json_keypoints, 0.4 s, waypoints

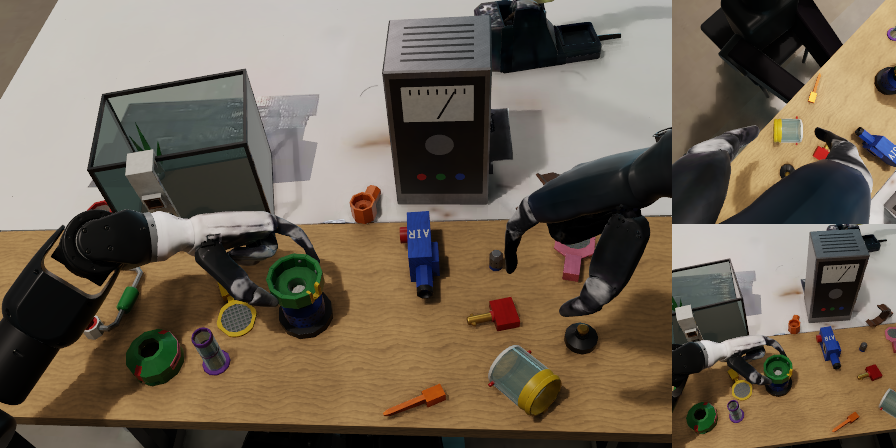R 356 -222 208, -39 33 -86, 65 76 0, 51, tips -18 68 182, -20 140 190, -26 87 129, -44 91 126, -64 96 121. L 431 42 75, -43 -75 -50, 88 -48 -3, 60, tips 9 84 159, 9 169 163, 19 114 109, 36 109 105, 54 114 103. Camera 12 -189 710, 60 23 -76, 19 -97 -14
{"right": {"points": [403.3, -261.8, 310.9, 333.3, -249.1, 208.0, 379.5, -195.2, 207.7], "thumb": [-18.4, 67.9, 181.7], "index": [-19.9, 140.0, 190.1], "middle": [-26.3, 87.1, 128.5], "ring": [-43.8, 90.8, 126.4], "little": [-64.5, 96.0, 121.0]}, "left": {"points": [482.7, 132.7, 135.1, 466.5, 22.9, 74.3, 395.9, 61.5, 76.5], "thumb": [8.8, 83.9, 158.7], "index": [8.5, 169.1, 162.9], "middle": [19.4, 114.2, 109.3], "ring": [36.5, 109.4, 105.3], "little": [54.0, 113.6, 103.0]}}

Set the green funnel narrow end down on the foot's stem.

{"right": {"points": [403.4, -261.8, 311.0, 332.0, -250.9, 208.0, 381.0, -193.7, 207.7], "thumb": [-18.4, 68.4, 181.6]}, "left": {"points": [481.5, 127.3, 139.6, 445.5, 28.1, 79.6, 413.7, 45.8, 80.5], "thumb": [8.8, 83.8, 158.7], "index": [8.5, 169.2, 162.9]}}
